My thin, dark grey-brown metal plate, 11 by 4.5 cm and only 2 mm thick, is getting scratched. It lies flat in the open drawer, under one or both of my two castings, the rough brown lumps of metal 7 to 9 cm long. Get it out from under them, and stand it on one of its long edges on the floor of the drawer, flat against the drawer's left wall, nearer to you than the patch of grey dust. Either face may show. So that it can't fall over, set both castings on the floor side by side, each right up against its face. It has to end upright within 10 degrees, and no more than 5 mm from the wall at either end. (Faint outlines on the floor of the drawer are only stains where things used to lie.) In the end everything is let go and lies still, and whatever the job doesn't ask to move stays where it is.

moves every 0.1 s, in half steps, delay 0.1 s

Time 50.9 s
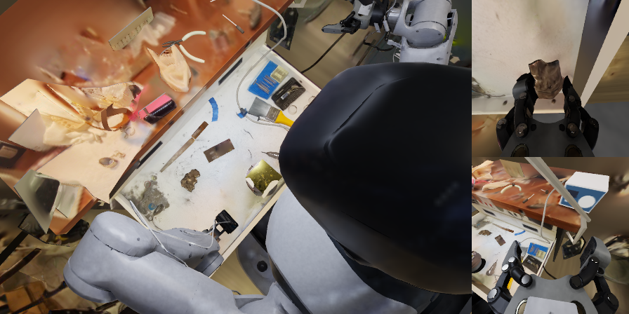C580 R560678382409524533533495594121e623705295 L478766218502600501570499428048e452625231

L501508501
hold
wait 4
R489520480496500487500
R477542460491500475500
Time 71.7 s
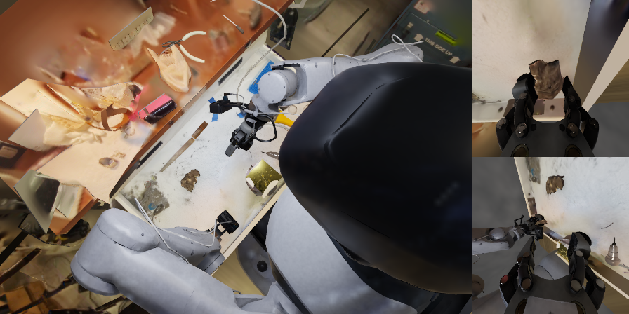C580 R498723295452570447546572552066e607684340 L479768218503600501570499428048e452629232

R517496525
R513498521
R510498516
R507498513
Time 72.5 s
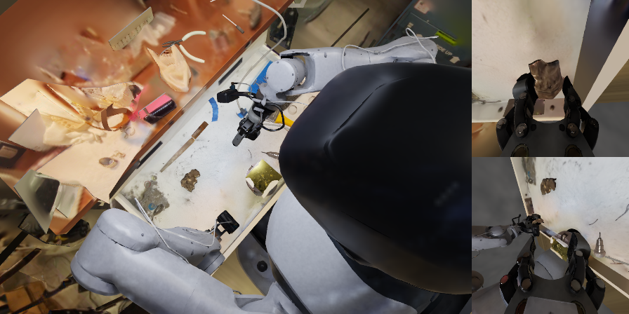C580 R503722303453571448547570553066e612680342 L479768218503600501570499428048e452629232

R501498507
hold
hold
hold
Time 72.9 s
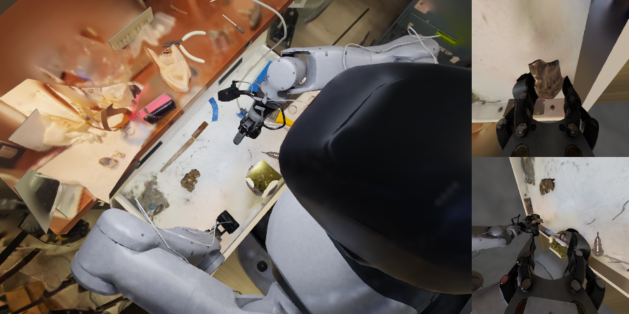C580 R503722303453571448547570553066e612679342 L479768218503600501570499428048e452629232

L494500506
L487498510
L479498510503498500490
L473498507501496501490
L470498499499494501490
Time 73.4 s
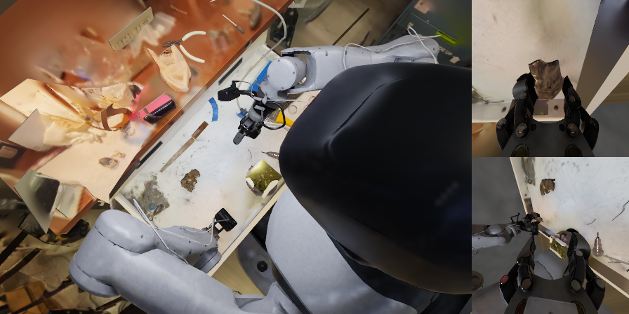C580 R503722303452571448547570553066e612679342 L477768220503600502570499429048e452628231

L470498499
L470498499501494501490
L472500500501494501490
L473500496
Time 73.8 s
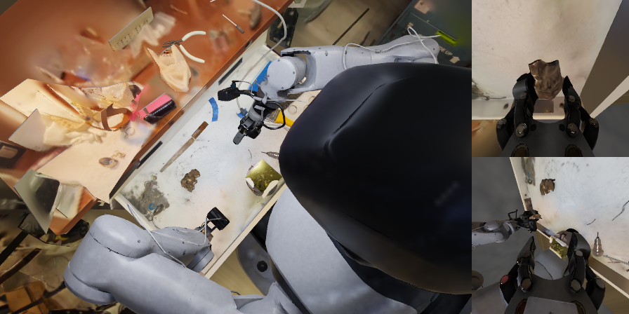C580 R503722303452571448547570553066e612679342 L472768221502600502572500431048e451626229

L473500496500496500490
L475502492
L479502490
L482502487
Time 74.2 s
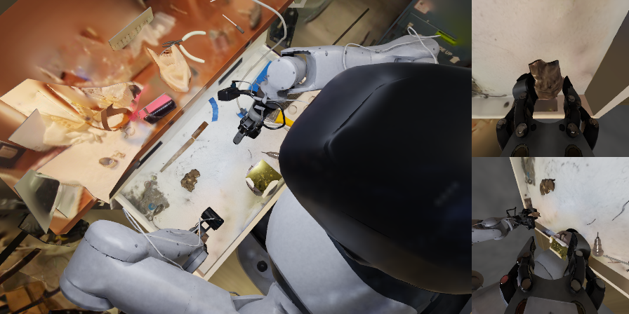C580 R503722303452571448547570553066e612679342 L468768220504600503574499432048e450625227

L500500500500500500490
L500500500
hold
L499500496
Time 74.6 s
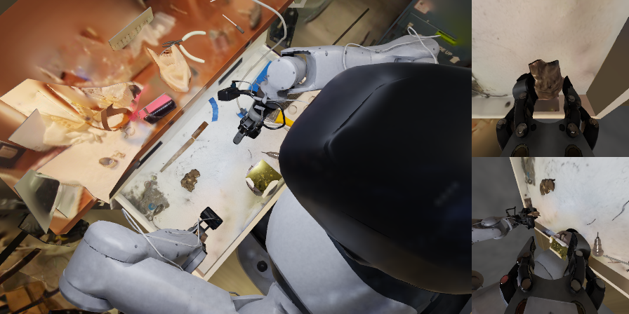C580 R503722303452571448547570553066e612679342 L468768221504600504574500432048e450625227

L499500496
L499500496
L499500493
L497500492
L496500490
L494500492
L493500490
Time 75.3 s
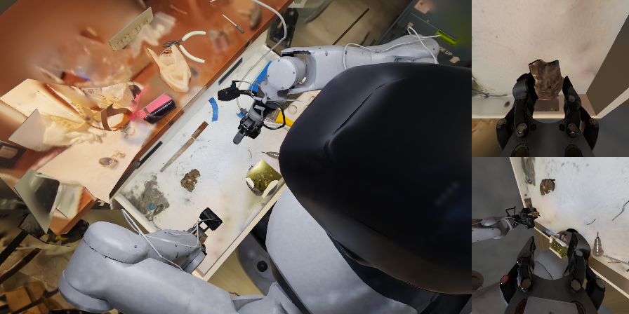C580 R503722303452571448547570553066e612679342 L467768220504600504574499432048e450625227

L493500490
L494500489
L494500489
L493500490
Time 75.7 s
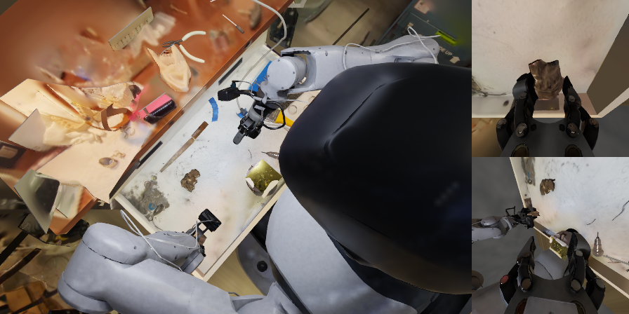C580 R503722303452571448547570553066e612679342 L466768219504600504574499432048e450625226

L494500492
L494500492
L493502490
L493502490
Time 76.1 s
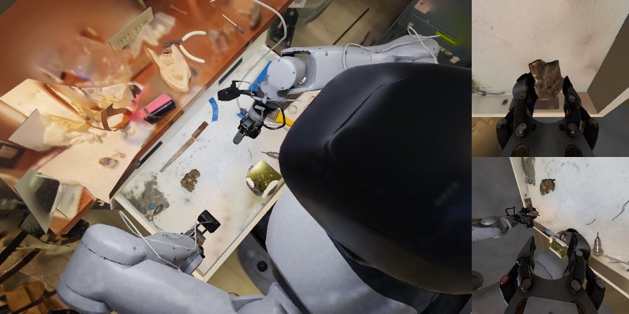C580 R503722303452571448547570553066e612679342 L466768218504600504574499432048e449625226

L493500490
L493500487
L491502486
L491502489
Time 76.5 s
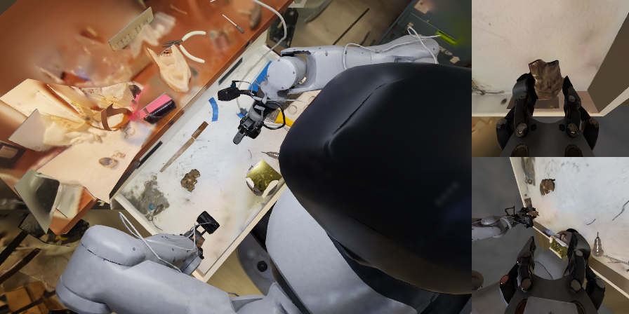C580 R503722303452571448547570553066e612679342 L465768218504600504573499432048e449625225

L491502489
L491502486
L490502484
L490504487
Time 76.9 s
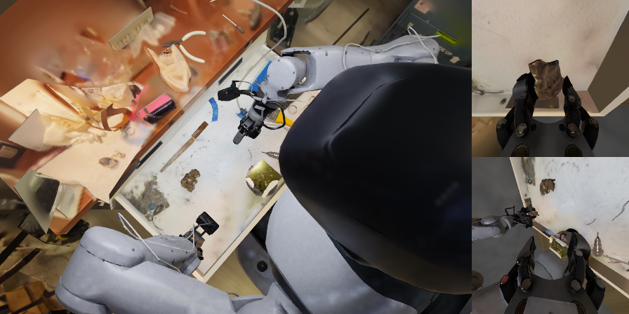C580 R503722303452571448547570553066e612679342 L465768217505600504573499432048e449625225

L491506489
L491506489497500503514
L491504489497500503512
L491504489497498503510
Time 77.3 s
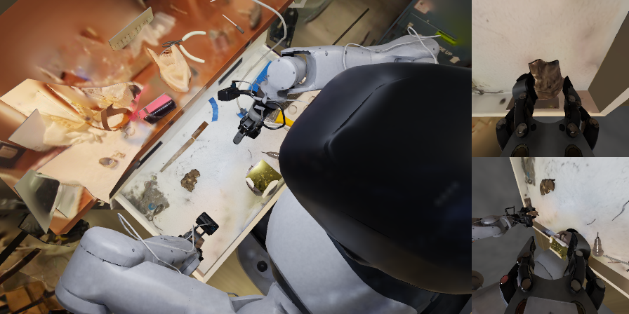C580 R503722303452571448547570553066e612679342 L464769216504600504573500432057e449625225

L501500496
L501500496
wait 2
L501492499
L503482500
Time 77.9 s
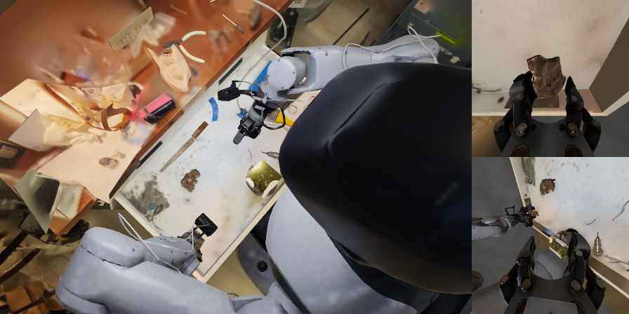C580 R503722303452571448547570553067e612679342 L464769216504600503574499432058e449625225

L500476503
L499476504
L500478503
L500476503
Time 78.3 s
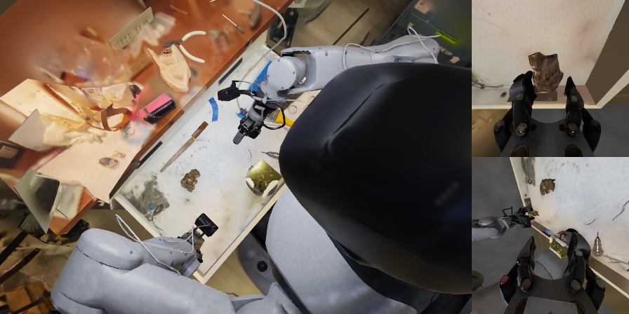C580 R503722303452571448547570553067e612679342 L464765216504600503574499433058e449621224

L500476503
L499476504
L500476506500502500509
L500476506500502500509
